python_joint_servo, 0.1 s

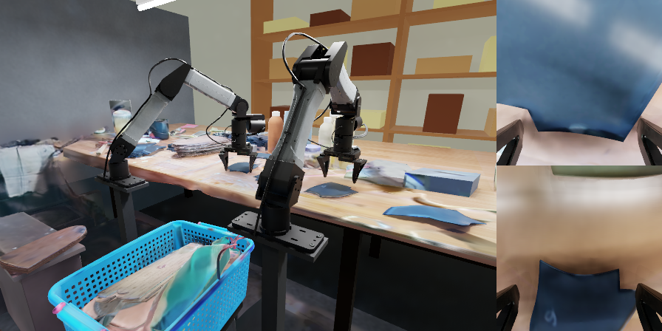R joints -3 123 92 -58 0 2, 408 -327 36, 2 1 -100, -8 -100 -1, 98. L joints -37 131 101 -61 -1 -60, 344 53 16, -1 3 -100, 38 -92 -3, 98. Camera -457 -561 316, 78 55 -28, 58 -82 -1
right.servo_j([-0.044, 2.140, 1.604, -1.015, -0.008, 0.037])
right.gripper.move(0.098)
left.servo_j([-0.647, 2.285, 1.762, -1.071, -0.014, -1.042])
left.gripper.move(0.098)

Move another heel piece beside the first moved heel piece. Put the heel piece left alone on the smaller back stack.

right.servo_j([-0.044, 2.137, 1.568, -0.999, -0.014, 0.028])
left.servo_j([-0.646, 2.245, 1.732, -1.056, -0.013, -1.043])
